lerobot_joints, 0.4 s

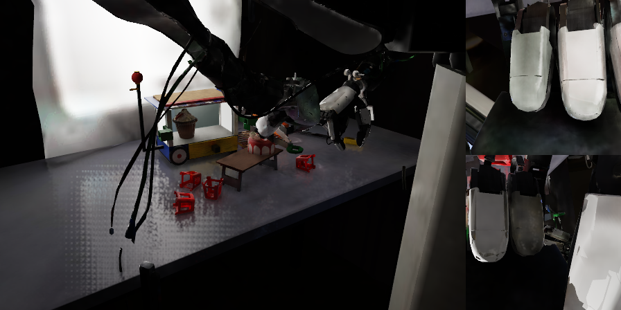R joints -58 -46 65 -69 57 0, 262 -225 54, -71 23 -67, -44 -88 17, 33, tips 41 100 68, 43 40 74, 27 74 5, 41 73 -7, 56 69 -19. L joints 40 -49 29 62 -24 86, 285 19 134, 27 -9 -96, -30 -95 1, 37, tips 34 -105 74, 36 -42 78, 19 -74 13, 33 -75 -3, 47 -74 -14. Camera -288 583 412, 73 -56 -38, -61 -79 0
{"right_j1.pos": -57.9, "right_j2.pos": -46.4, "right_j3.pos": 65.1, "right_j4.pos": -68.9, "right_j5.pos": 56.5, "right_j6.pos": -0.1, "right_grip.pos": 34, "right_thumb_x.pos": 41.1, "right_thumb_y.pos": 99.7, "right_thumb_z.pos": 68.3, "right_index_x.pos": 42.6, "right_index_y.pos": 40.2, "right_index_z.pos": 73.9, "right_middle_x.pos": 27.0, "right_middle_y.pos": 73.9, "right_middle_z.pos": 4.7, "right_ring_x.pos": 41.3, "right_ring_y.pos": 72.6, "right_ring_z.pos": -7.2, "right_little_x.pos": 56.3, "right_little_y.pos": 69.0, "right_little_z.pos": -18.9, "left_j1.pos": 40.0, "left_j2.pos": -48.7, "left_j3.pos": 28.7, "left_j4.pos": 61.7, "left_j5.pos": -24.0, "left_j6.pos": 86.3, "left_grip.pos": 40, "left_thumb_x.pos": 33.8, "left_thumb_y.pos": -104.6, "left_thumb_z.pos": 74.5, "left_index_x.pos": 36.5, "left_index_y.pos": -41.9, "left_index_z.pos": 77.5, "left_middle_x.pos": 19.2, "left_middle_y.pos": -73.9, "left_middle_z.pos": 13.0, "left_ring_x.pos": 32.6, "left_ring_y.pos": -75.1, "left_ring_z.pos": -2.5, "left_little_x.pos": 46.8, "left_little_y.pos": -74.4, "left_little_z.pos": -14.4}

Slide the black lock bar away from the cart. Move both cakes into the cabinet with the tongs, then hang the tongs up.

{"right_j1.pos": -57.9, "right_j2.pos": -46.4, "right_j3.pos": 65.1, "right_j4.pos": -68.9, "right_j5.pos": 56.5, "right_j6.pos": -0.1, "right_grip.pos": 40, "right_thumb_x.pos": 41.1, "right_thumb_y.pos": 99.7, "right_thumb_z.pos": 68.3, "right_index_x.pos": 42.6, "right_index_y.pos": 40.8, "right_index_z.pos": 73.8, "right_middle_x.pos": 27.0, "right_middle_y.pos": 73.9, "right_middle_z.pos": 4.7, "right_ring_x.pos": 41.3, "right_ring_y.pos": 72.6, "right_ring_z.pos": -7.2, "right_little_x.pos": 56.3, "right_little_y.pos": 69.0, "right_little_z.pos": -18.9, "left_j1.pos": 45.9, "left_j2.pos": -53.6, "left_j3.pos": 32.2, "left_j4.pos": 53.5, "left_j5.pos": -26.0, "left_j6.pos": 97.0, "left_grip.pos": 43, "left_thumb_x.pos": 33.8, "left_thumb_y.pos": -104.0, "left_thumb_z.pos": 74.3, "left_index_x.pos": 36.5, "left_index_y.pos": -42.4, "left_index_z.pos": 77.4, "left_middle_x.pos": 19.2, "left_middle_y.pos": -73.9, "left_middle_z.pos": 13.0, "left_ring_x.pos": 32.6, "left_ring_y.pos": -75.1, "left_ring_z.pos": -2.5, "left_little_x.pos": 46.8, "left_little_y.pos": -74.4, "left_little_z.pos": -14.4}
